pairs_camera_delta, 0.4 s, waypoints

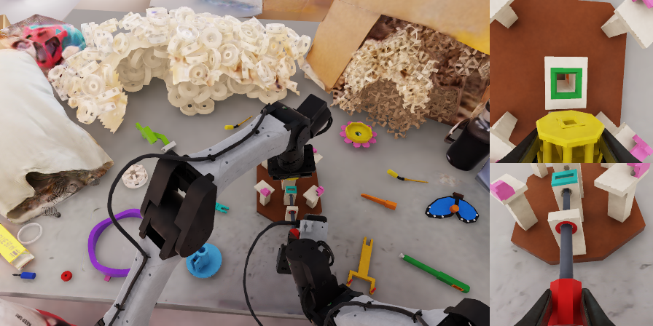R 114 169 751, -7 -37 93, 99 11 12, 20. L 114 26 806, 15 38 91, 99 -10 -13, 40. Camera 752, 0 -62 -78

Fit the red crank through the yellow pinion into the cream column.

R: position x=+0 y=-7 z=+2 rotation rx=+0.3 ry=-0.1 rz=+0.1 grip=-20 | L: position x=+0 y=+0 z=+0 rotation rx=+0.1 ry=+0.1 rz=-0.1 grip=-40
